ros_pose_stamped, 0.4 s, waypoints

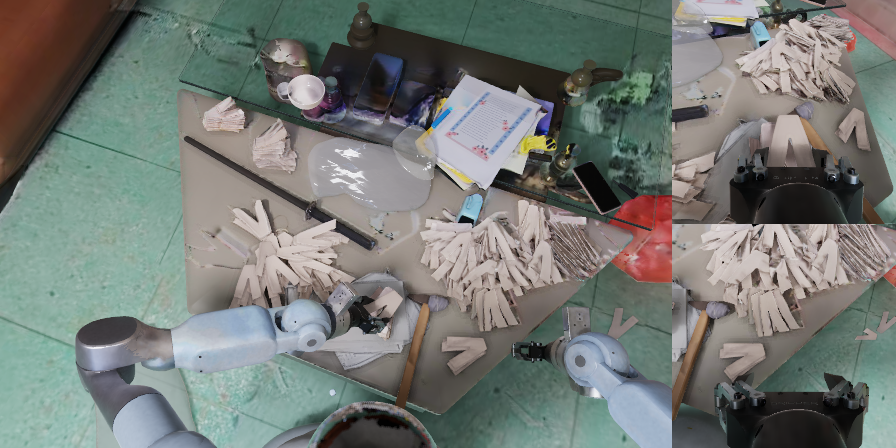R 310 -396 199, 25 0 -97, 0 -100 0, 92. L 405 -65 140, 33 -55 -77, -75 -65 14, 60. Camera 44 35 1409, 42 1 -91, 3 -100 0
right_pose: {position: {x: 0.3095, y: -0.3962, z: 0.1992}, orientation: {x: -0.992, y: 0.001, z: -0.128, w: 0.002}}
right_gripper: {position: 0.0920}
left_pose: {position: {x: 0.4046, y: -0.0645, z: 0.1398}, orientation: {x: 0.864, y: -0.370, z: 0.277, w: 0.199}}
left_gripper: {position: 0.0595}

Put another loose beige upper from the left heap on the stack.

right_gripper: {position: 0.0923}
left_pose: {position: {x: 0.3683, y: -0.2070, z: 0.1111}, orientation: {x: 0.791, y: -0.498, z: 0.274, w: 0.226}}
left_gripper: {position: 0.0412}
